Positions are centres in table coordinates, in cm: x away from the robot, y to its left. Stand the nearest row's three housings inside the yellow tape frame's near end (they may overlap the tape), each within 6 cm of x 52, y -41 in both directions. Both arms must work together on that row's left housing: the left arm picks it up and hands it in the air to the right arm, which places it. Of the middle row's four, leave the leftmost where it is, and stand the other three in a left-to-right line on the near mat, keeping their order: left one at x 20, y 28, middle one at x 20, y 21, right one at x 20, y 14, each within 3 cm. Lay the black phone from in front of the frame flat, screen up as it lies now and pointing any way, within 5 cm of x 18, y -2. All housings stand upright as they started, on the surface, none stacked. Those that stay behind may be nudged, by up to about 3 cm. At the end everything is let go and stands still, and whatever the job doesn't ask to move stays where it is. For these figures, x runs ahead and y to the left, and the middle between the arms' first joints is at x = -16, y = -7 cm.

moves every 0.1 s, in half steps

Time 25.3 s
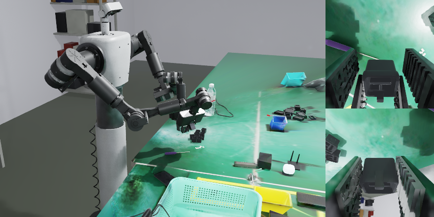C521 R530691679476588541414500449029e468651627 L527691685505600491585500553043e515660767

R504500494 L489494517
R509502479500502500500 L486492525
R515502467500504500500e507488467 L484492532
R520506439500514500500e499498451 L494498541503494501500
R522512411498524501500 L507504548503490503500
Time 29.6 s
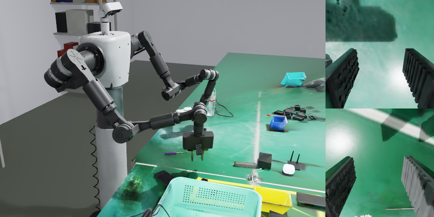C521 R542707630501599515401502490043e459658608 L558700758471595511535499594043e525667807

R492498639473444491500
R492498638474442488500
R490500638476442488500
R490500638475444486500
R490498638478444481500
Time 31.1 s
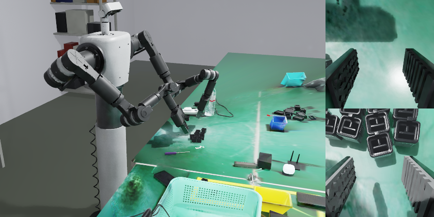C521 R537707715549587498484507402043e460658642 L558700758471595511535499594043e525667807

hold
hold
hold
hold
R500504500500496500490
R500506500500490500490
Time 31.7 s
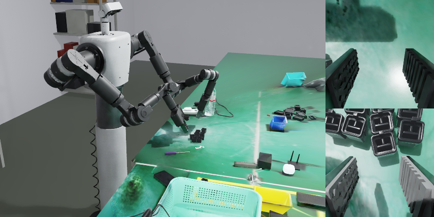C521 R537707716550587499486507401038e460658642 L558700758471595511535499594043e525667807

R500520496500478500500
R498532490500466500500
R501538485498472501500
R505538485498480501500
R515524494500490500500
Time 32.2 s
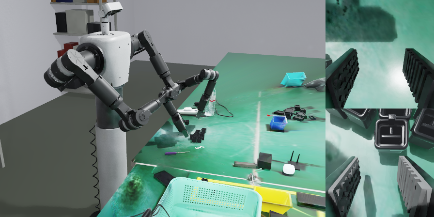C521 R537715716548587512511508401034e459660633 L558700758471595511535499594043e525667807

R522512496
R525504499
R526500501
R516498503
R507500502
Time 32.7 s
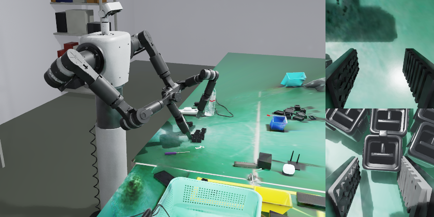C521 R542716715548587511511507401034e460658634 L558700758471595511535499594043e525667807

R504500500500500500490
R504498500500500500490
R502498499500500500495
R500500500500500500495
R500500500500500500495
R500500500500500500505
R500492500
R500482500
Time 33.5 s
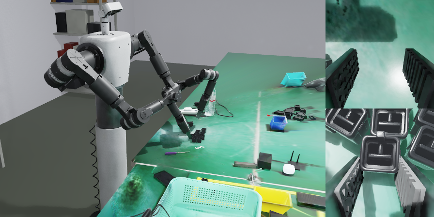C521 R542716715548587511511507401029e461658634 L558700758471595511535499594043e525667807

R502458499
R502440499
R504450494
R505470485
R509488450500506500500
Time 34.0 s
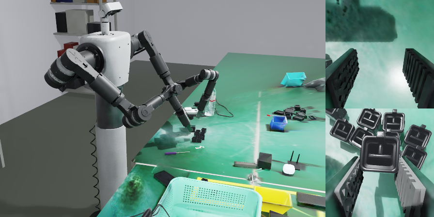C521 R543705713548587512511508401029e463655631 L558700758471595511535499594043e525667807

R514496416500510500500
R518502382498512501500
R520502360497514499500
R523502350497516499500
R521504351498516501500
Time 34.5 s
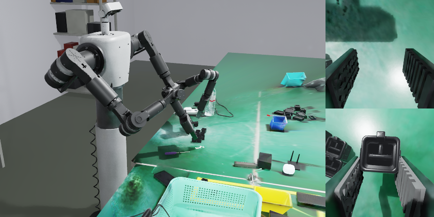C521 R547705687549587506501507400029e461656613 L558700758471595511535499594043e525667807

R521502351498516501500 L497500491
R521502351497516499500e467506423 L495502481
R521502349497516499500e465508428 L482508447
R518502353498516501500 L470512415
R519502352498516501500 L461514384498498501500
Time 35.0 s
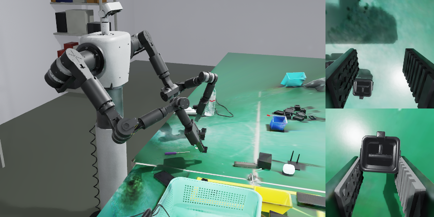C521 R552705646549587498486506401029e453656592 L554703746471595511533499594043e524666798

R521500351498516501500 L455514367
R519500350498514501500 L451514362500498500500
R519500350498516501500e471496451 L453514362
R519500352498516501500e472496459 L458512381
R517502357500516500500 L465508400499500503500e504464443
